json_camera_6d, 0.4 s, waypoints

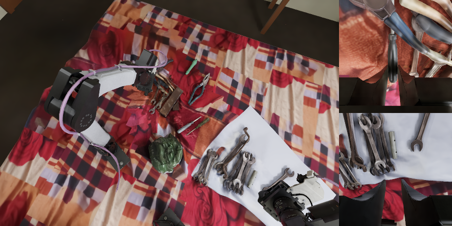R 332 285 540, 30 -6 95, 74 64 -19, 28. L -113 -121 803, 8 -5 100, 96 28 -6, 17. Camera 756, 0 -30 -95
{"right": {"position": [0.332, 0.285, 0.540], "rotation": [0.601, -0.763, -0.238, 0.741, 0.643, -0.191], "gripper": 0.028}, "left": {"position": [-0.113, -0.121, 0.803], "rotation": [0.274, -0.959, -0.074, 0.958, 0.278, -0.065], "gripper": 0.017}}

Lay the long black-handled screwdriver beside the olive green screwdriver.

{"right": {"position": [0.331, 0.285, 0.540], "rotation": [0.602, -0.762, -0.238, 0.741, 0.645, -0.189], "gripper": 0.028}, "left": {"position": [-0.116, -0.111, 0.723], "rotation": [0.283, -0.886, 0.367, 0.959, 0.270, -0.087], "gripper": 0.000}}
